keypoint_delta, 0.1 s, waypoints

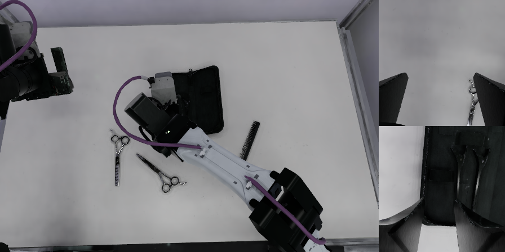R -65 710 242, -6 76 65, 99 -3 13, 38. L -344 573 281, -10 80 60, 99 0 16, 87. Camera 761, 0 96 29, 100 0 0

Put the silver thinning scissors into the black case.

R446478455477490507508492512 L495496512502496505502495509
